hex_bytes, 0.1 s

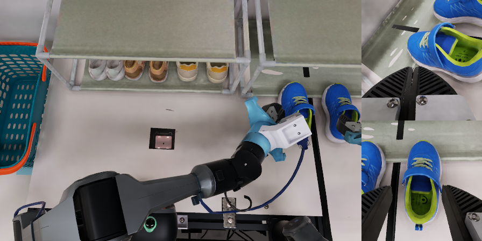R 441 597 180, -5 75 66, 100 5 1, 63. L 249 607 207, 56 51 65, 49 43 -76, 0. Camera 846, 0 96 29, 100 0 0

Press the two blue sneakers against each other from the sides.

7FC88C81187B7CF841CAD800800800800800800FFF
